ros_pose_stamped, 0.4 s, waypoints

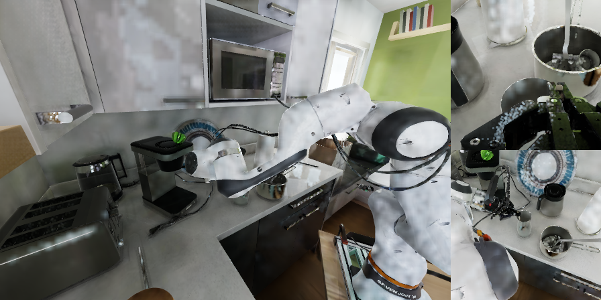R 553 -97 206, -20 -86 -46, -96 27 -9, 6. Camera 344 536 564, 40 -84 -35, -90 -43 0
pose: {position: {x: 0.5532, y: -0.0969, z: 0.2064}, orientation: {x: 0.498, y: -0.694, z: 0.342, w: 0.391}}
gripper: {position: 0.0057}

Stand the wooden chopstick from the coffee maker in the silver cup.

pose: {position: {x: 0.5559, y: -0.0976, z: 0.2025}, orientation: {x: 0.487, y: -0.704, z: 0.343, w: 0.386}}
gripper: {position: 0.0000}
